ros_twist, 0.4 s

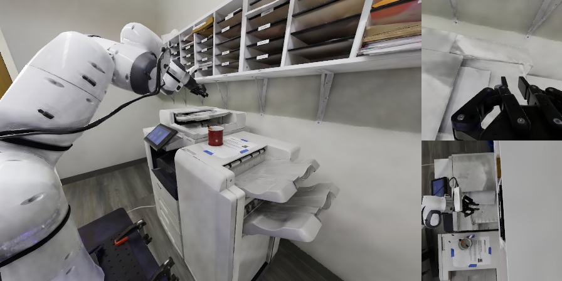R 818 314 262, 82 -19 -55, -10 -98 19, 26. Camera 82 -395 289, 70 63 -33, 67 -75 0

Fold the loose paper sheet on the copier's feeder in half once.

twist: {linear: {x: 0.000, y: 0.000, z: -0.002}, angular: {x: 0.00, y: 0.00, z: 0.00}}
gripper: {position: 0.027}
